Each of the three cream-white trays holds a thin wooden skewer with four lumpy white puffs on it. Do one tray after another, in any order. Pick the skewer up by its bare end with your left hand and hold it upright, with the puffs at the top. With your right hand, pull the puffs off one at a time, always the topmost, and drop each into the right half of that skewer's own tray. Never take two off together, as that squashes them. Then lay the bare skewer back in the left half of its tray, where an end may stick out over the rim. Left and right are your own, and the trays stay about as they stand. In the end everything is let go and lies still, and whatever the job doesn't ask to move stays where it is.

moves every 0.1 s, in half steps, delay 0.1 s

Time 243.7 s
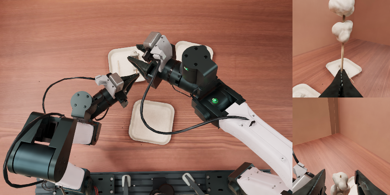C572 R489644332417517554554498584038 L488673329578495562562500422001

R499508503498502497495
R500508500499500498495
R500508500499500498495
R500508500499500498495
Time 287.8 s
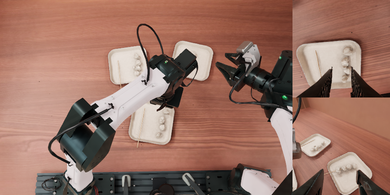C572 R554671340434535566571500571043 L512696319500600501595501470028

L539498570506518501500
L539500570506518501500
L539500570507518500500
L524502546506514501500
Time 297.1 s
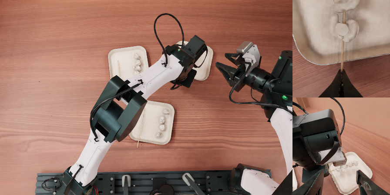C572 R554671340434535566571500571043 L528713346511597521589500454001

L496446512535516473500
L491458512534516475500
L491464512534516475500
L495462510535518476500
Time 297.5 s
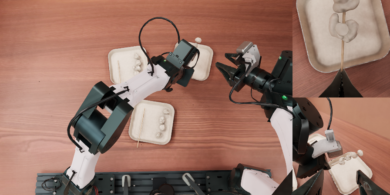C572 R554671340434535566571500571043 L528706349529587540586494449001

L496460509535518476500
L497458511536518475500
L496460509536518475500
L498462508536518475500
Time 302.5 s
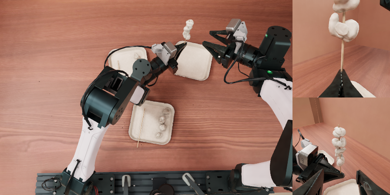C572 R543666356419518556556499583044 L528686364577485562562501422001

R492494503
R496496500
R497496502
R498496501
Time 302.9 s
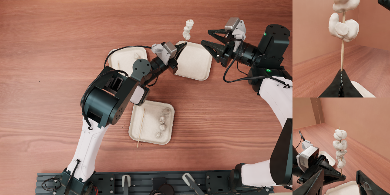C572 R542666356418518555555500583044 L528686364577485562562501422001

R498496501
R474484516
R452472529
R441466541500502500495
R444468546497506499495
R458478542496508500500
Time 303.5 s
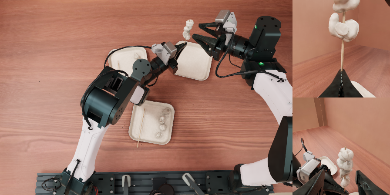C572 R533661359416517551552498585041 L528686364577485562562501422001

R468486539497510499500
R486496527497510499495
R497500518497508499495
R504502514497506499495
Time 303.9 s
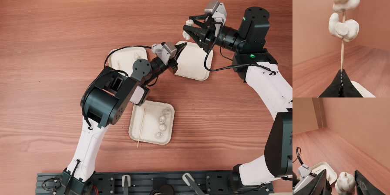C572 R527658363416517552553499585036 L528686364577485562562501422001

R505500511499506498495
R504500510499506498495
R504500510499504498495
R503498508500504500495
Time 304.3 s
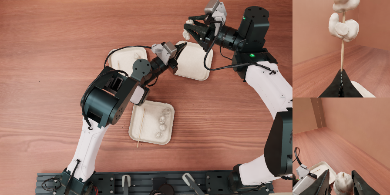C572 R527659364417518553553500584029 L528686364577485562562501422001

R503498508502504499495
R503500508502504499495
R503498508502504499495
R501498506502504499495
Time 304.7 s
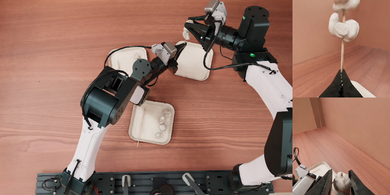C572 R528659364417518553554500584022 L528686364577485562562500422001

R501498506502502499495
R500498504500502500495
R500498504502502499495
R500498504502502499495
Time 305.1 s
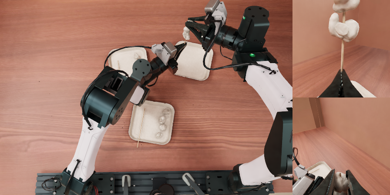C572 R528659365418518554555500584016 L528686363577485562562501422001

R500498504500502500495
R500498504500502500495
R500498504502502499509
R501478502
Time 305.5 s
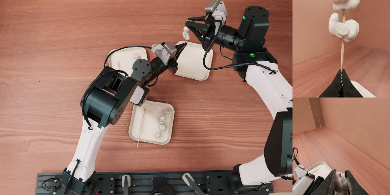C572 R528659365418518554555500584015 L528686363577485562562501422001

R502460499
R502440499
R502422499507502500500
R502408499513502502500
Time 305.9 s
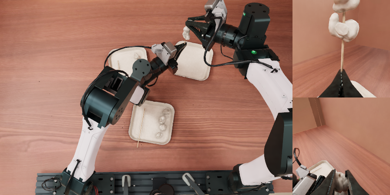C572 R528658365418522552555505584015 L528686364577485562562500422001

R502396496517502501500
R507394493520502502500
R511394491522502501500
R522418479514502501500
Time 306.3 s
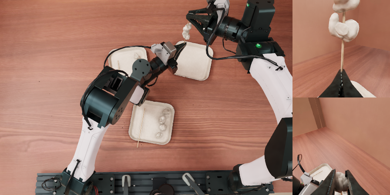C572 R527649365418521553555504584015 L528686364577485562562500422001

R535444473507502500500
R554470466505500497500
R571480463506502491500
R563508473508500486500
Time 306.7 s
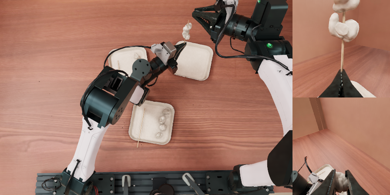C572 R532645361418522553555507583015 L528686364577485562562500422001

R547532485508498483500
R531558497506496482500
R528576507502498480500
R526596512495498480500
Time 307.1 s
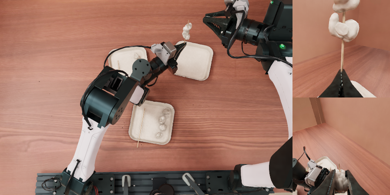C572 R539650360419528552554502584015 L528686364577485562562500422001

R528606515492500479500
R530606519494502478500
R532604518494502478500
R532606518492504479500
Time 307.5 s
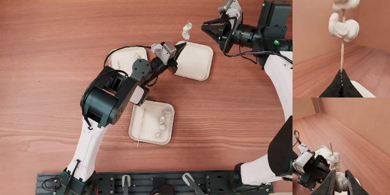C572 R540662362421537549553502585015 L528686364577485562562500422001

R534606517492504479500
R533606515492504479500
R534608514491502477500
R533608512491502477500
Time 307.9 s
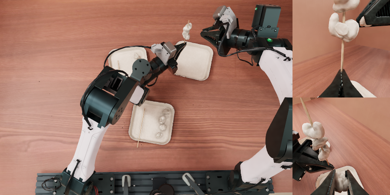C572 R543676365424546547553502585015 L528686364577485562563500422001

R534604514491502477500
R534598517494502478500
R535594518494502478500
R537590522495502477500
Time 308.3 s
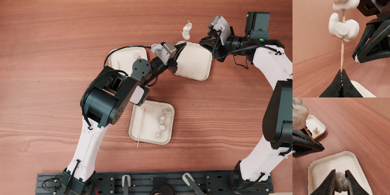C572 R545693366428556542553504585015 L528686364577485562563500422001

R536584525495502477500
R535580523496502479500
R534580521497502480500
R530570519501502486500
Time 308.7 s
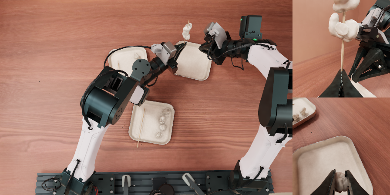C572 R548706368434564539553504585015 L528686364577485562563500422001

R528562518503502489500
R525536513503502493523
R521518508504502495523
R520504509505502497511
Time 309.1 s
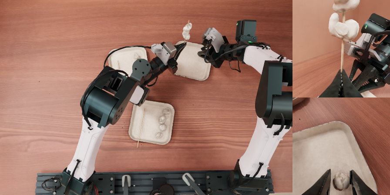C572 R549715370436567538553503585032 L528686364577485562563500422001

R519504507
R519504505
R519504505
R508460490511502510507
R496414474521502522507
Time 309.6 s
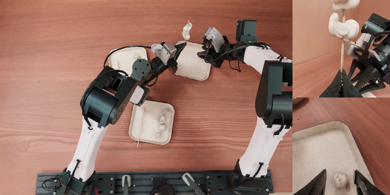C572 R549715371436566539553501585039 L528686364577485562563500422001

R483376454524500535500
R476346449524500542500
R474342446524500546500
R472354440518500548500
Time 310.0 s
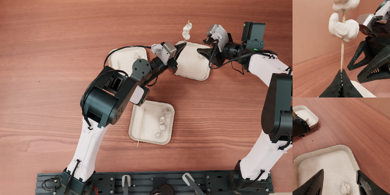C572 R545697367428549549554494584043 L528686364577485562563500422001

R469364439512500549500
R464370442508498547500
R461404460499498536500
R455440476491498527500
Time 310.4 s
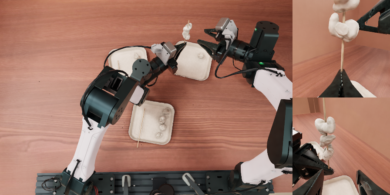C572 R541673362420523556555491583043 L528686364577485562563500422001

R459472490487498517500
R468486498489502509500
R478488506493504504500
R481484514
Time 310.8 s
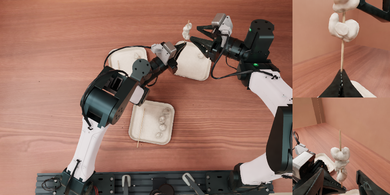C572 R534668361417518552553499585043 L528686364577485562563500422001

R484482519
R487486520
R490494518
R490498518497506499495
